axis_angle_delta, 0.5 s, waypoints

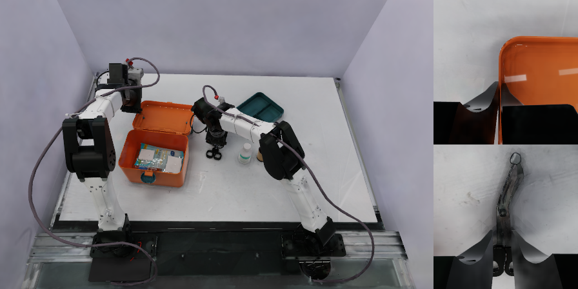R 391 3 17, 39 -12 -91, -29 -96 1, 16. L 486 309 105, 59 -11 -80, -10 -99 6, 2. Camera -185 39 940, 52 -3 -85, -1 -100 3

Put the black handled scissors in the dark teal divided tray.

right position: -0.7 -0.4 5.4; rotation: -0.39 0.89 -0.22 2.3; gripper: 0.1
left position: 0.0 0.0 0.0; rotation: -0.47 -0.12 -0.87 0.1; gripper: 0.0
